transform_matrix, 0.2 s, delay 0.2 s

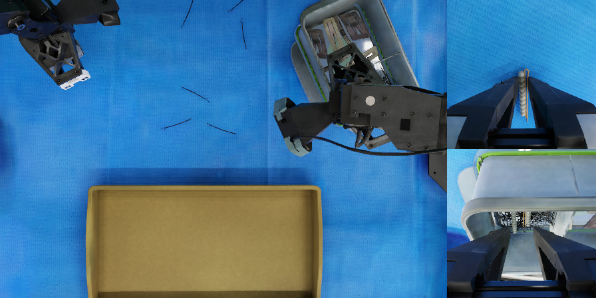R 93 -244 62, 18 -38 -91, 91 42 0, 17. L 172 252 12, 0 -1 -100, -90 -44 1, 7. Camera 3 0 699, 0 -2 -100, 0 -100 2
right matrix: -0.377 0.909 0.176 0.093 0.828 0.416 -0.376 -0.244 -0.415 0.004 -0.910 0.062; gripper: 0.017
left matrix: 0.444 -0.896 -0.001 0.172 -0.896 -0.444 -0.010 0.252 0.009 0.005 -1.000 0.012; gripper: 0.007

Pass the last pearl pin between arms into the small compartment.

right matrix: -0.613 0.754 0.236 0.091 0.715 0.656 -0.240 -0.206 -0.336 0.022 -0.942 0.117; gripper: 0.019
left matrix: 0.659 -0.749 -0.063 0.166 -0.752 -0.659 -0.020 0.204 -0.027 0.060 -0.998 0.051; gripper: 0.000
